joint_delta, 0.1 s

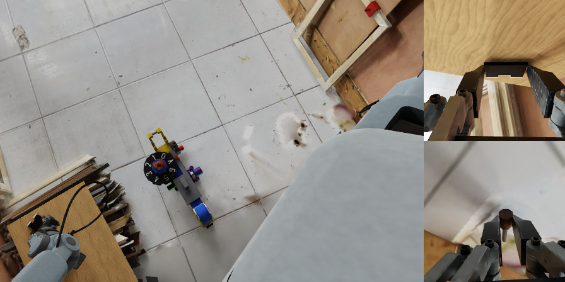R joints -86 18 -36 90 -29 -36 -9, -11 -555 16, 10 -37 -92, 95 32 -2, 13. L joints -14 -62 116 -70 43 20 24, 604 286 100, 64 9 -77, -10 99 3, 42. Camera 124 44 1181, 19 -26 -95, -80 -60 0

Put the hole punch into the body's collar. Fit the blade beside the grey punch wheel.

R483453502556520483511487 L453519507448505495519458
